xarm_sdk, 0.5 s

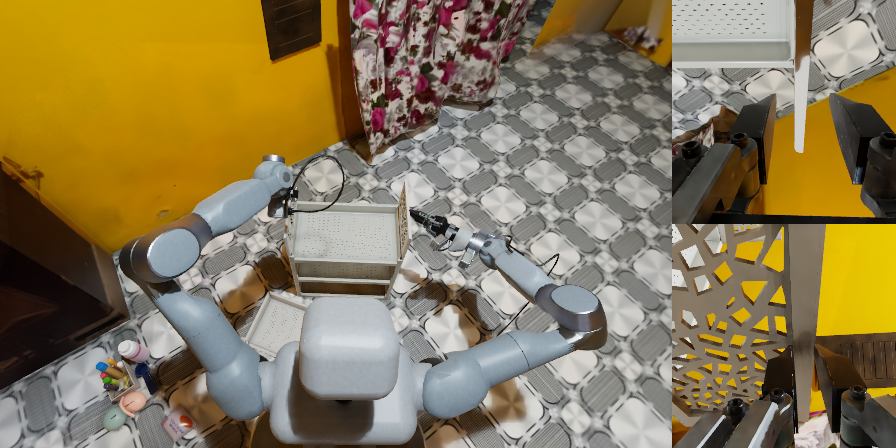R 557 -239 572, 53 85 0, 0 0 100, 14. L 594 180 591, 42 -1 -91, 2 100 0, 31. Camera -104 22 1591, 52 -1 -86, 1 -100 1
right.set_servo_cartesian([557.1, -239.2, 572.3, 89.8, 0.1, 148.1])
right.set_gripper_position(118)
left.set_servo_cartesian([594.0, 179.6, 591.0, -180.0, 25.1, 178.7])
left.set_gripper_position(263)

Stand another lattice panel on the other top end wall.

right.set_servo_cartesian([557.5, -240.4, 560.8, 90.1, -0.3, 148.1])
right.set_gripper_position(0)
left.set_servo_cartesian([594.0, 179.7, 591.0, -180.0, 25.1, 178.8])
left.set_gripper_position(272)
